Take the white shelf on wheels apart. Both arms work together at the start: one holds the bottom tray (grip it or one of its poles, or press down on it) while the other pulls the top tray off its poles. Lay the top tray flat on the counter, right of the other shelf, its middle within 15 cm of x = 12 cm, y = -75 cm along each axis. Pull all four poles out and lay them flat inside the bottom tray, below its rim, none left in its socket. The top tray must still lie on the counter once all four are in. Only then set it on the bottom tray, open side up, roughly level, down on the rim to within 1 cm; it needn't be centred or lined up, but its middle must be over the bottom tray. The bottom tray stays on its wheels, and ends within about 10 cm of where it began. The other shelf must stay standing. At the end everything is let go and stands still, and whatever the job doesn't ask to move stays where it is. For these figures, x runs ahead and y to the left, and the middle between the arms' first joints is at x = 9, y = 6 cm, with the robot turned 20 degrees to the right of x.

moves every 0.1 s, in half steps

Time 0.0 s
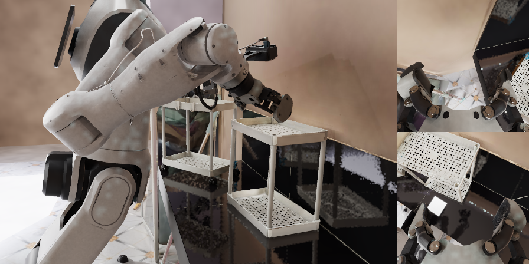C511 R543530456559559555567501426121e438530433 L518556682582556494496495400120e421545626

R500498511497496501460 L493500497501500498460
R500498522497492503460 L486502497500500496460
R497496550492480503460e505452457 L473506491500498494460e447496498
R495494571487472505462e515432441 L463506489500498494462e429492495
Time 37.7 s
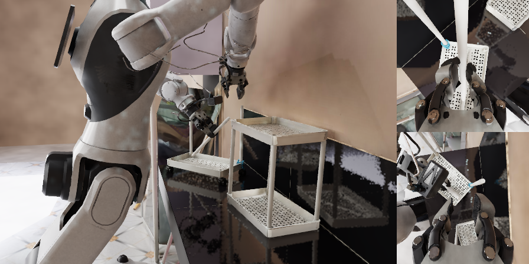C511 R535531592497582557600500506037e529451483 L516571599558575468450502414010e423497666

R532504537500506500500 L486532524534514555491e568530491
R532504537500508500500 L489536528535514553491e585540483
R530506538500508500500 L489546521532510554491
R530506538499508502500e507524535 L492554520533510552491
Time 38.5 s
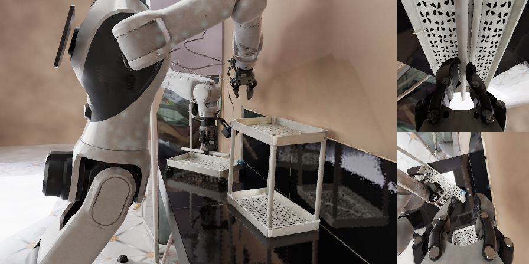C511 R545532603501582557600500498037e530456494 L511591606501600499439500421010e453508656

L501516498e521490496
L501506498e513486501
hold
hold
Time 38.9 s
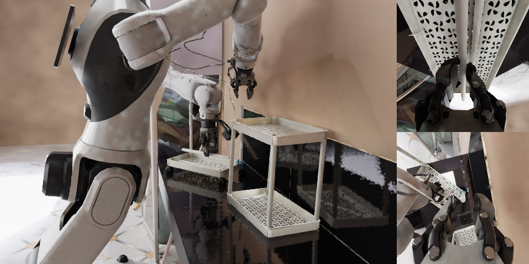C511 R545532603501582557600500498037e530456494 L511593606499600500439499421010e455507655

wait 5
R500512500 L500512500
R502524501 L500526500
R502546501 L498542499
R503560499 L496550500
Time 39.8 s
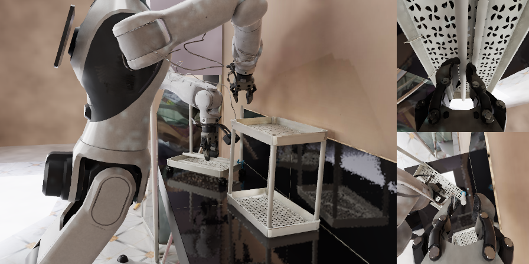C511 R545537604501582557600500498037e531458495 L512597606500600500439500421010e455509654

R503566499 L494540500e509502493
R503564499 L494526500e510496496
R503550499 L501510503
R501536498
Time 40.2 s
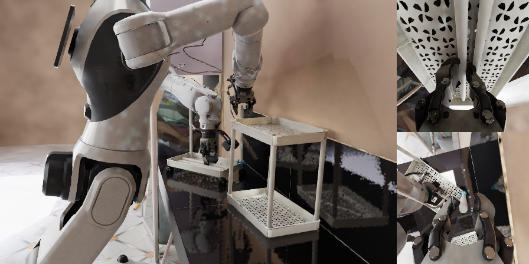C511 R545550603501582557600500498037e532464497 L511603606499600500439499421010e457509653

R502516501
R503506499
R506500500
R504500500
R504500500
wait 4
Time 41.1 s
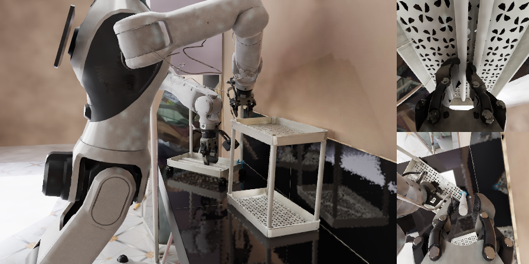C511 R545551603501582557600500498037e532465498 L511603606499600500439499421010e457509653

R502500501500500500463 L500500500500498500514
R502498501500500500463 L500500500500498500513
R500500500500500500477 L500500500500500500510
R500500500500500500490
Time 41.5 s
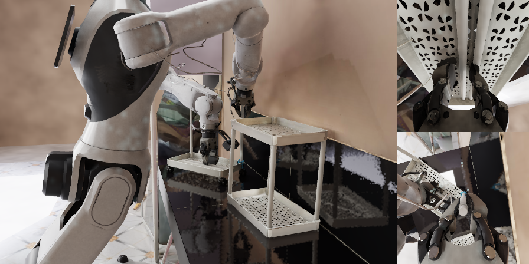C511 R545551603501582557600500498011e532465498 L511603606499600500439499421022e457509653

R500500500500500500490
R500500500500500500490
hold
L498502499
L496504500
L496506500
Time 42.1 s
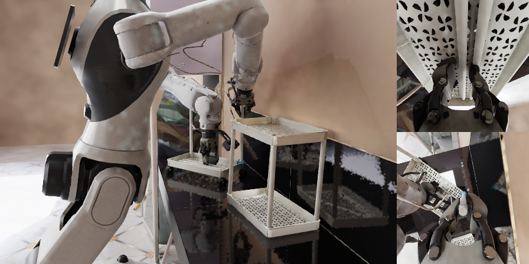C511 R545551603501582557600500498011e532465498 L511603606499600499439499421022e457509653

L494508500
R501494503 L493508501
R504490506 L491508501
R503484508 L491506501e506490502
